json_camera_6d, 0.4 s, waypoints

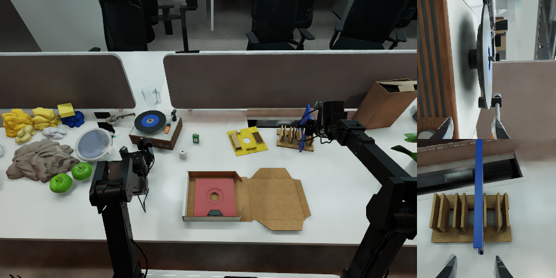R 420 -40 860, 16 -5 99, 98 16 -15, 30. L -265 11 959, -3 -69 72, 4 -72 -69, 30. Camera 819, -2 -66 -75
{"right": {"position": [0.420, -0.040, 0.860], "rotation": [0.151, -0.985, -0.077, 0.975, 0.162, -0.150], "gripper": 0.030}, "left": {"position": [-0.265, 0.011, 0.959], "rotation": [-0.999, -0.011, -0.052, 0.044, -0.724, -0.688], "gripper": 0.030}}

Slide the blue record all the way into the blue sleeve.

{"right": {"position": [0.420, -0.040, 0.860], "rotation": [0.149, -0.986, -0.077, 0.976, 0.159, -0.151], "gripper": 0.030}, "left": {"position": [-0.269, -0.007, 0.966], "rotation": [-0.995, 0.087, -0.049, -0.020, -0.661, -0.750], "gripper": 0.029}}
